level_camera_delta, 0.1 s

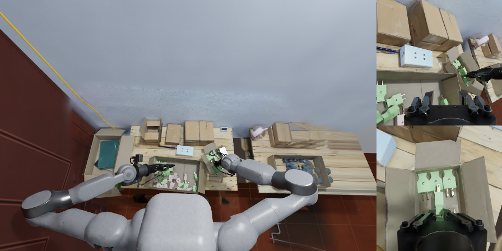R 220 1255 322, -10 97 24, 93 1 37, 13. L -93 1117 269, 72 63 30, 69 -69 -23, 47. Camera 1316, 1 90 44, 100 -1 0

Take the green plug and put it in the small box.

R501505500500500500487 L500500500500500500501
